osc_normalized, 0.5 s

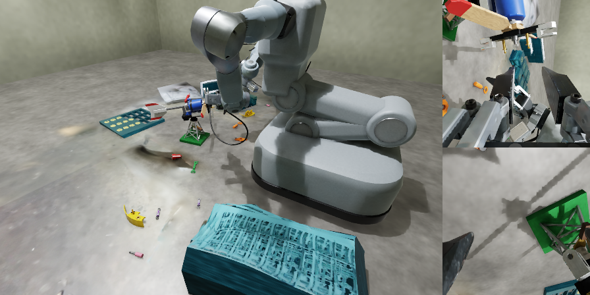R 316 -85 187, 36 13 -93, 21 95 21, 100. L 289 124 350, 66 -66 -36, 19 -31 93, 26. Camera -277 1069 770, 41 -73 -54, -87 -49 1

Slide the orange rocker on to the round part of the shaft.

[-0.163, -0.102, -0.287, 0.109, 0.360, -0.382, -1.00, 0.000, 0.000, 0.000, 0.000, 0.000, 0.000, 0.48]
